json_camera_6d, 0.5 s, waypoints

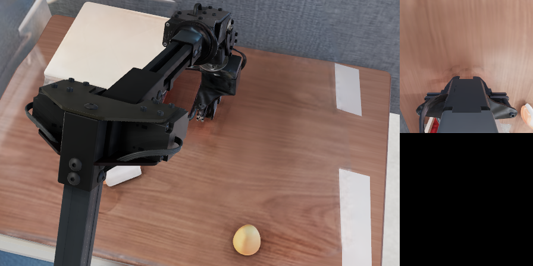R 15 -42 716, 0 55 83, -30 79 -52, 21. Camera 612, 0 -53 -85
{"arm": {"position": [0.015, -0.042, 0.716], "rotation": [0.952, 0.253, -0.170, -0.305, 0.795, -0.525], "gripper": 0.021}}

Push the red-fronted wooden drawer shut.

{"arm": {"position": [0.040, -0.048, 0.694], "rotation": [0.954, 0.251, -0.163, -0.299, 0.801, -0.519], "gripper": 0.051}}
